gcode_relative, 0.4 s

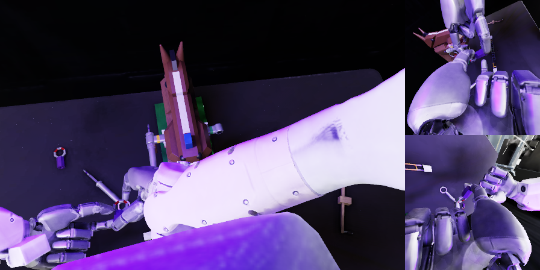R 327 141 163, -31 52 -80, -85 23 47, 54, tips -54 -61 197, -53 -131 202, -27 -77 97, -7 -80 92, 12 -87 82. L 321 166 164, 14 -99 -8, -40 2 -92, 28, tips -47 73 189, -45 114 194, -27 81 96, -7 82 90, 12 88 79. Camera 173 13 798, 42 -6 -91, -13 -99 0

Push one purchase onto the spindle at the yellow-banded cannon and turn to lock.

T1 G91 G1 X0.0 Y0.0 Z0.0 A0.0 B0.0 C0.0 S41.6
T2 G91 G1 X1.1 Y-5.0 Z-0.3 A0.0 B0.0 C0.0 S30.7
